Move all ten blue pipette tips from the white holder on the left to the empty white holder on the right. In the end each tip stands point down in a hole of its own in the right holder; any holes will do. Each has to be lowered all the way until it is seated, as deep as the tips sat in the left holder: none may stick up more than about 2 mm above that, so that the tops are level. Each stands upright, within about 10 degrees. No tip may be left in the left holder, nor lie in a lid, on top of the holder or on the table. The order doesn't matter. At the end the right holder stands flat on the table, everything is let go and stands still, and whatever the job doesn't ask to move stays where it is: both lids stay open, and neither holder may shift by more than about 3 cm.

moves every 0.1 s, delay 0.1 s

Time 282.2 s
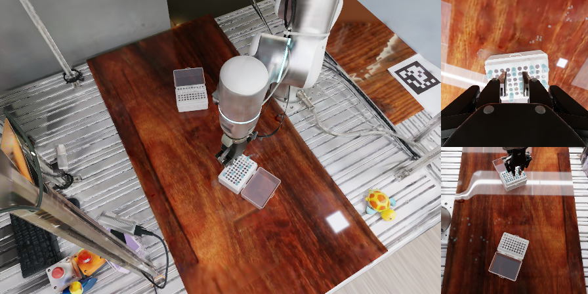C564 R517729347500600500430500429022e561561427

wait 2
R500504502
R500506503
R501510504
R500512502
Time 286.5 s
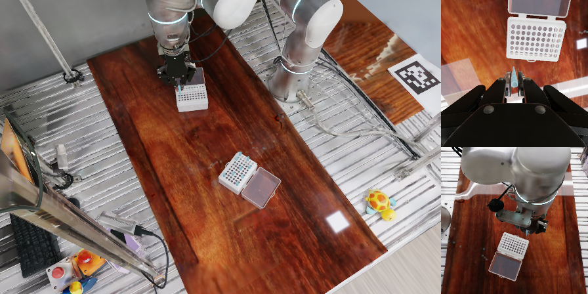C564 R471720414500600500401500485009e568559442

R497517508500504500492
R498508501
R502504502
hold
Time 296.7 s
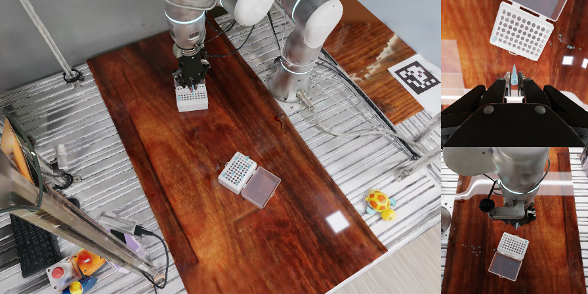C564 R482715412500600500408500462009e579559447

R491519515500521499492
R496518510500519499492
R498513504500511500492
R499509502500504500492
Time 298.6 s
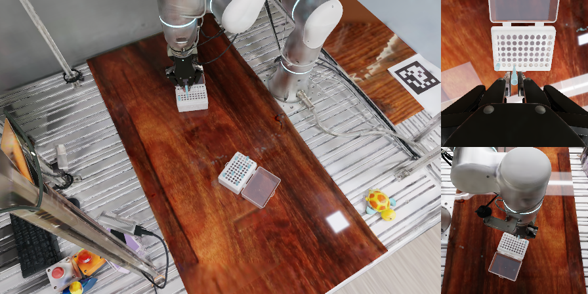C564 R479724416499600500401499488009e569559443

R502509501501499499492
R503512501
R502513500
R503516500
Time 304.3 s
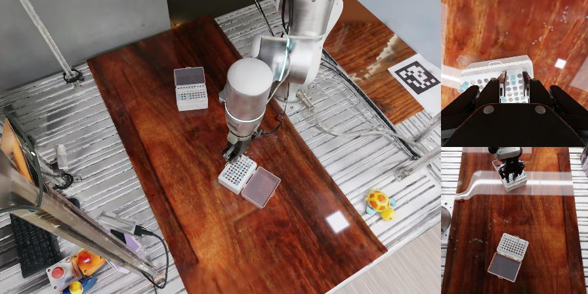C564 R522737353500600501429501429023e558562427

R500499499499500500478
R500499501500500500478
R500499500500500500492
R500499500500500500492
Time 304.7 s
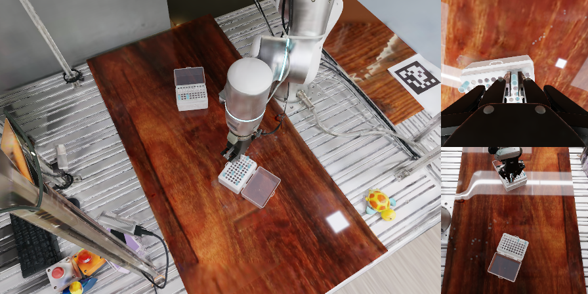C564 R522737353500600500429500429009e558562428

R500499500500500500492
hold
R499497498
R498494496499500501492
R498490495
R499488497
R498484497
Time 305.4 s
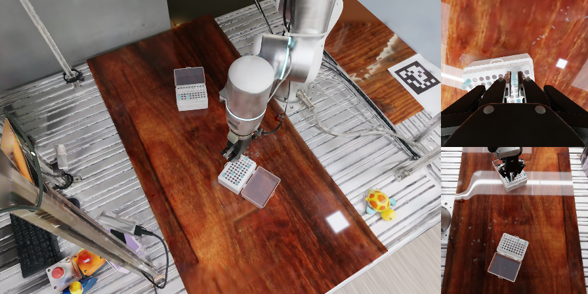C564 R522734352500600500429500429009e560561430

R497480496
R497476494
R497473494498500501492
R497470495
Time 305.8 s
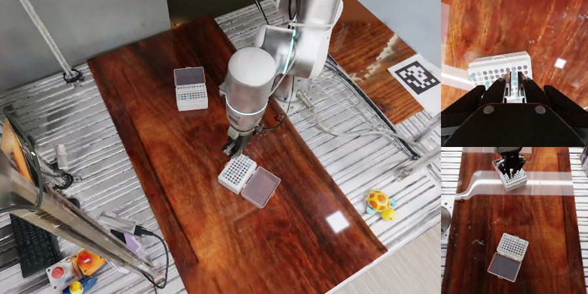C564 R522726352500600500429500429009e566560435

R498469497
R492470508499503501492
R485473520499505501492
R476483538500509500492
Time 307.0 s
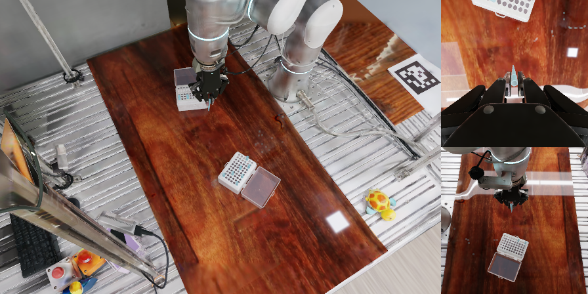C564 R496714400500600500406500467009e587559450

R473508557501515499492
R481518542501514499492
R489526527500512499492
R497523513500507499492
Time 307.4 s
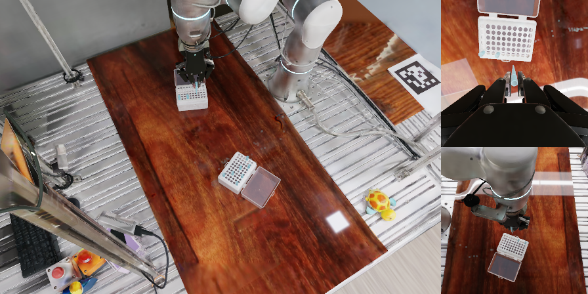C564 R487719416500600500401500485009e583559448

R499516507501504500492
R499507502
R502504501
hold
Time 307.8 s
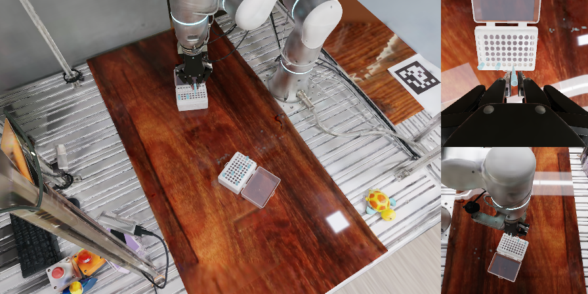C564 R487723418500600500401500488009e578559446

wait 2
R502502501
R504503501
R504505501
R502505500
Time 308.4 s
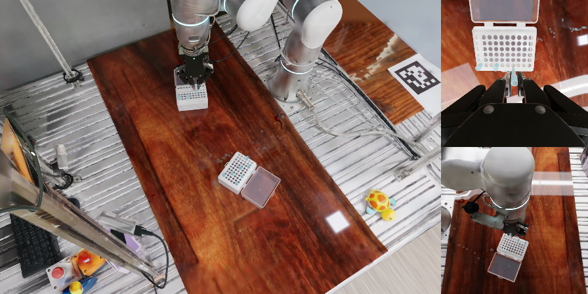C564 R488724418499600500401499488009e578559446

R502507501
R502508501500499499492
R502512501
R501513501
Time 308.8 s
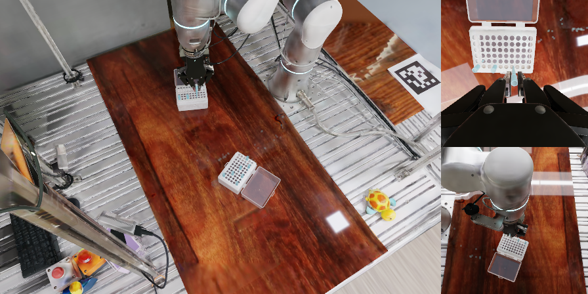C564 R487727418500600500401500487009e575559445

R502516502
R502517502
R502517501
R502515501
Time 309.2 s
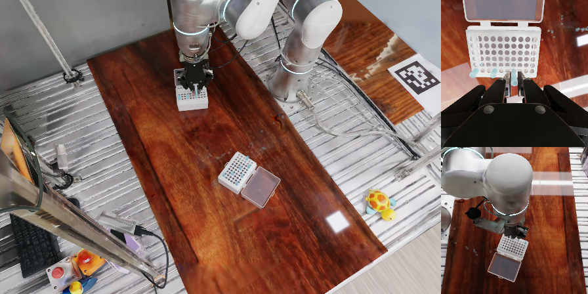C564 R487733418500600500401500487009e568559443

R501512501
R500510501
R500506500
R500504500
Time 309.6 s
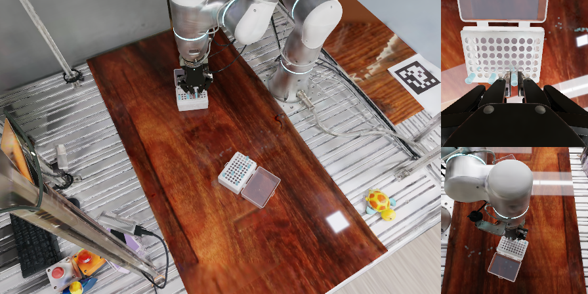C564 R487736418500600500401500487009e564560441

R499501499500500500514
R499500500500501501514e499501505
R499500499500500501514e500500506
R501500498499499500505
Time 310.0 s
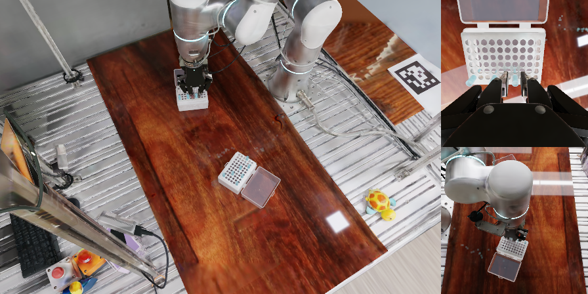C564 R487737418500600501401500488023e563560442

R500500497
hold
hold
R497496499
R495492498
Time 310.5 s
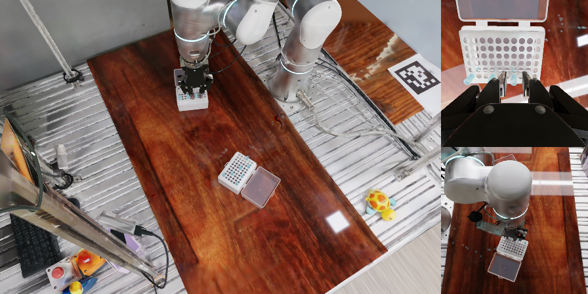C564 R487737418500600500401500487023e564560442

R494485497500500502500
R494480497
R503475491499498501500
R509470483499495500500
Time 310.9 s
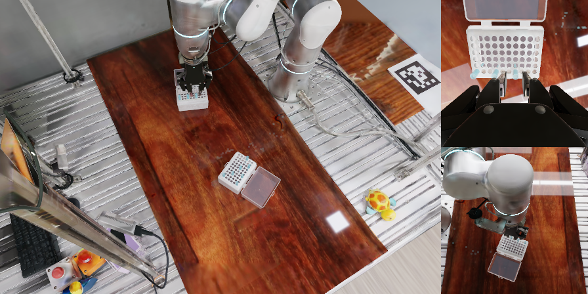C564 R488731417500600500401500487023e571559444

R520476465500491501500
R529485449500488501500
R540495444500484500500
R542499445500484500500
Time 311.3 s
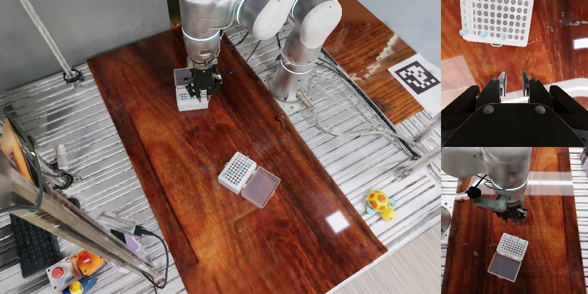C564 R498724400500600500404500473023e580559446

R543500445500483500500
R542500444500482500500
R542500443500482500500
R541500442500482499500
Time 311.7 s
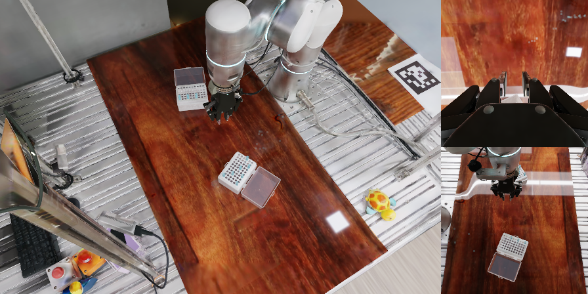C564 R514724378500600500412500452023e579559445

R541501444500483499500
R540502446500485499500
R533509457500486500500
R524515467500488500500
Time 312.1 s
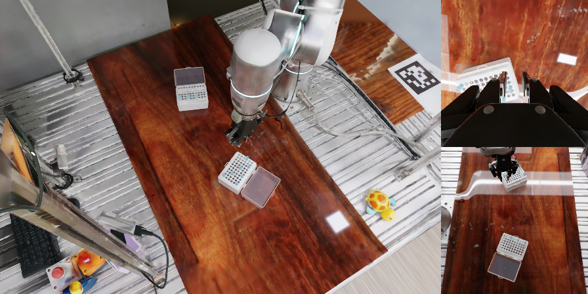C564 R528725357499600500425500434023e571559441

R514516484500493499500
R506512492500496500500
R501506498
R502504501
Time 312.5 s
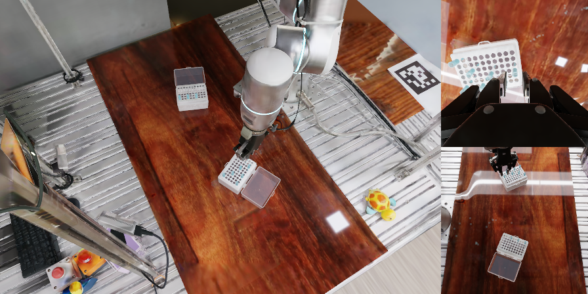C564 R531730352499600500430499429023e564560436

hold
hold
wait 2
R500504502
R501508504501501499500
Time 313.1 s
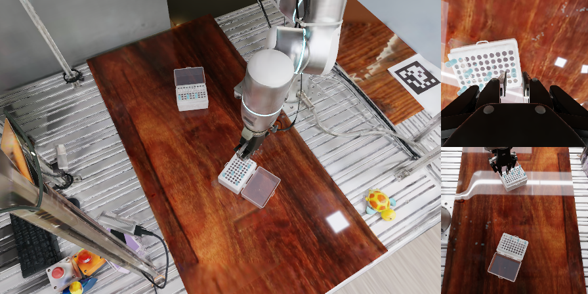C564 R531731352499600500430499429023e563560434

R501512505
R500513502
R500512501
R501510502
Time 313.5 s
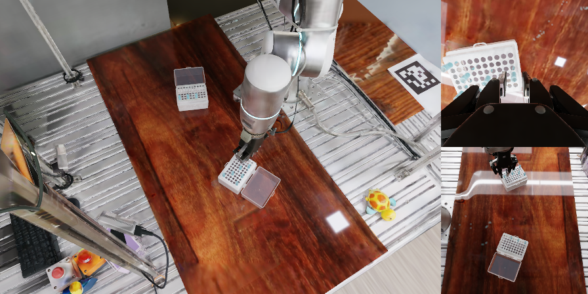C564 R531735352500600500429500430023e560561432

R500507501
R500504500500499500500
R500501500499500500478
R500499500499500500478
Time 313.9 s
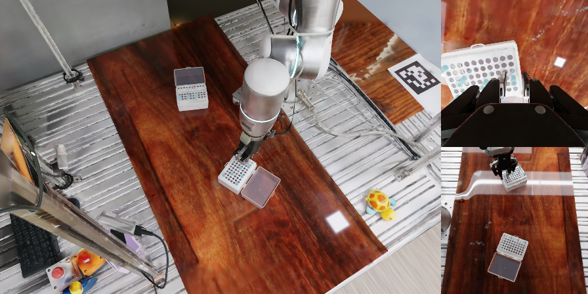C564 R531737352500600500429500429022e558561430

R500499501500500500478
R499499500500500500492
R499499499500500500492
R499499499500500500492
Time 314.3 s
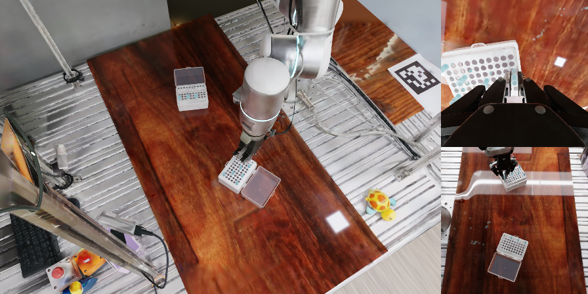C564 R531737353500600500429500429009e558561430

hold
R499497498
R499494496499500501492
R498490495
R499488496
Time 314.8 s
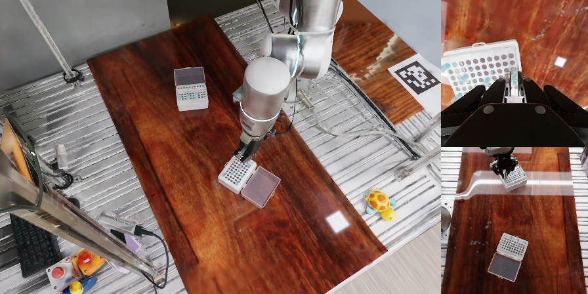C564 R531735352500600500429500429009e560561432

R498483496
R498479495
R497475494
R497472494
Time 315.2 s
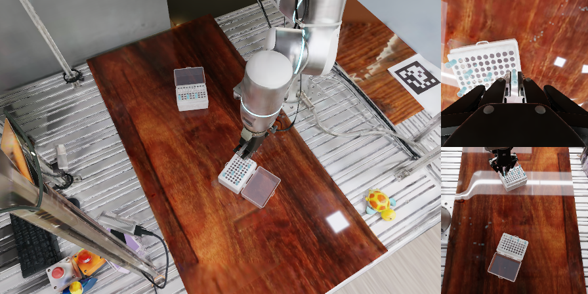C564 R531729352500600500429500429009e565560436

R497469494
R497468494498501502492
R489470506498502502492
R481473519499503501492
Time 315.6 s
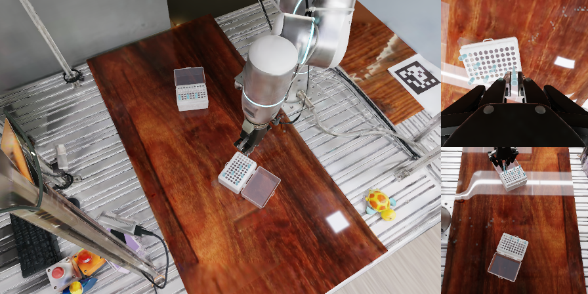C564 R530718353499600500429499429009e575559443

R467483535500508500492
R458491543500511500492
R455498551500514500492
R456501554500515500492
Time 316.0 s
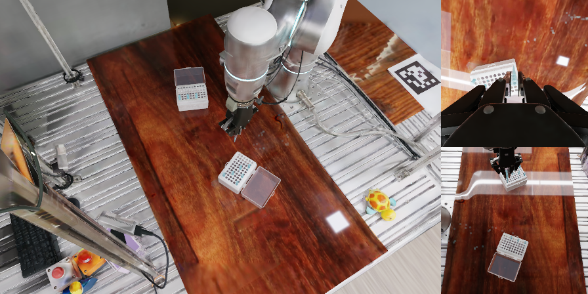C564 R516713369500600500421500438009e584559448

R457501554500515500492
R457501554500516500492
R456500553500517500492
R455500553500516500492
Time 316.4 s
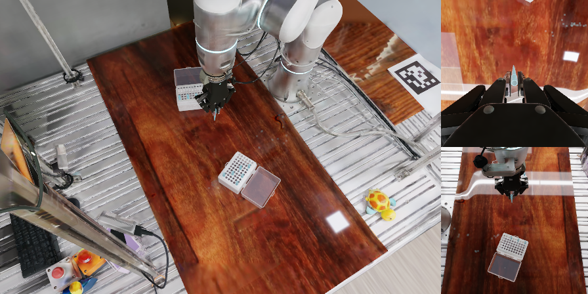C564 R500714390499600500410500456009e586559448

R456500552500516499492
R455500552500516499492
R457503551500514500492
R459506550500513500492
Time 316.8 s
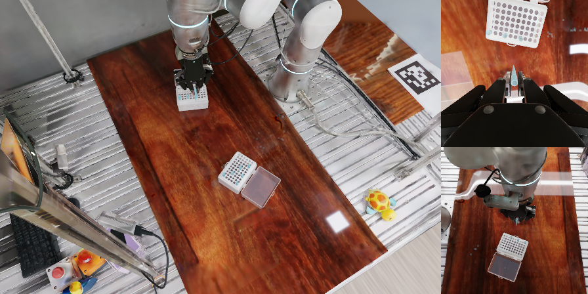C564 R483714411500600500403500474009e579559446

R471517537500511499492
R479524524500510500492
R491522511500506500492
R498516505
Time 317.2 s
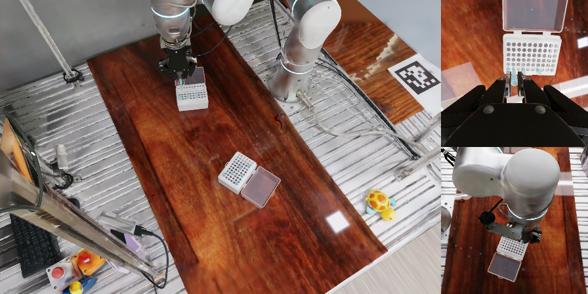C564 R474721421500600500401500487009e570559444

R500508502
R500503501
hold
hold
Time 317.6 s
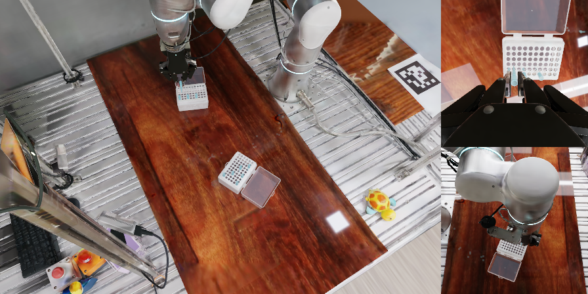C564 R473723421500600500401500487009e567559444

hold
R501501501
R502503502
R503504502
R503505502
R502507501
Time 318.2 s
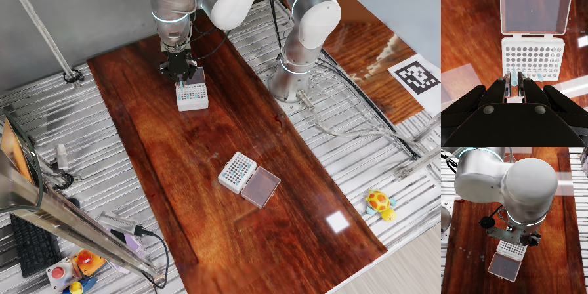C564 R474724421500600500401500487009e566560444

R502509501
R502512501
R502514501
R503516501
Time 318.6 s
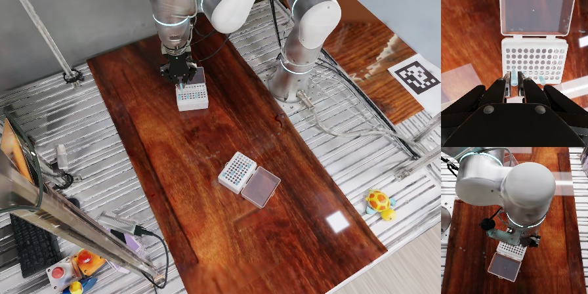C564 R473728422499600500401499488009e563560443

R503517500
R503516500
R502515500
R501512500
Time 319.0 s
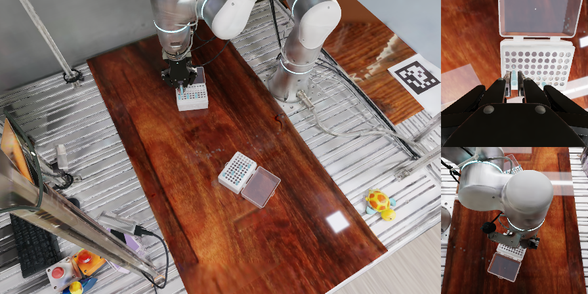C564 R473734422499600500401499488009e557561442

R501510499
R501507499
R501504499
R500501499500500500514
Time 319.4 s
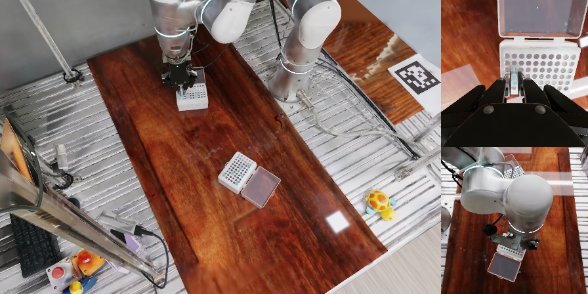C564 R473737421500600500401500488009e554562441

R500500499500500500514
R500500499500500500514
hold
hold
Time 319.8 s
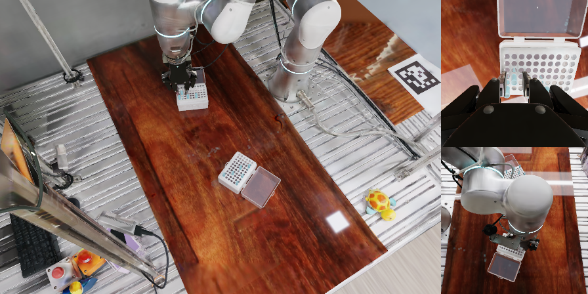C564 R473737421500600500401500488023e554562441

hold
R498496498
R497493498500500501500
R495486497
R496481498
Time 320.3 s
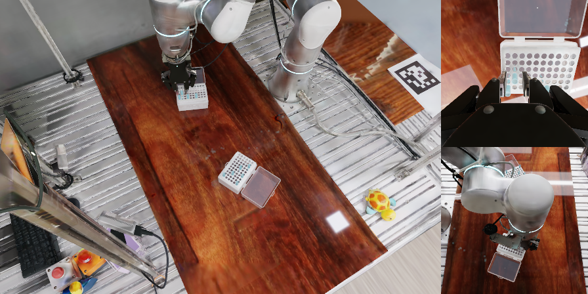C564 R473734421500600501401500488023e558561442

R501474489499497501500
R506469480499495501500
R516476461499492501500
R522485445499489501500
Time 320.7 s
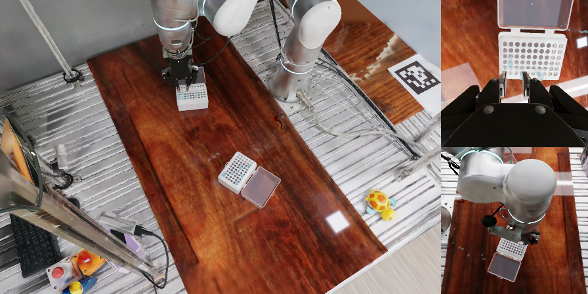C564 R476725415500600500401499483023e565560443

R530495438500485500500
R532499438500484500500
R532500438500483500500
R532500438500482499500
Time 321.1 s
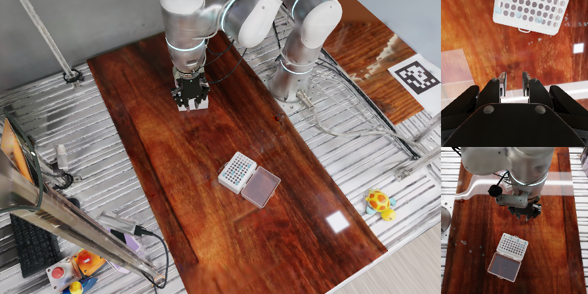C564 R487724390499600500407499464023e567559441

R531500437500482499500
R529499435500482500500
R530499435499482500500
R531499436499482500500
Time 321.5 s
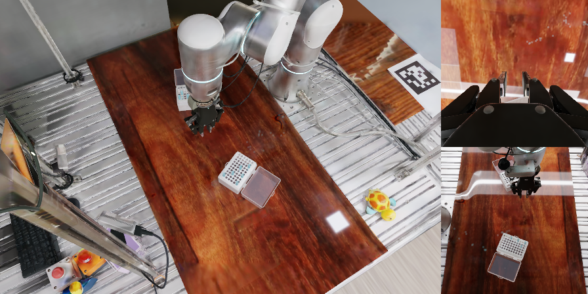C564 R498724366500600500419500442023e562560437

R530501439500484500500
R530502440500485499500
R524508452500487499500
R517514463500489500500
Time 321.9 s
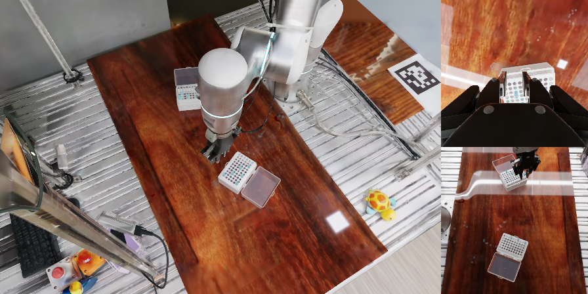C564 R509726344500600500433500426023e555562430

R509515479500494500500
R504512490
R499506497
R499502499
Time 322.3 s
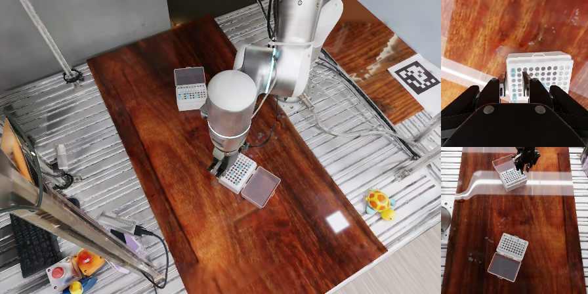C564 R511730338500600500437500423023e550564424

hold
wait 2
R500503500
R501507502
R502512504
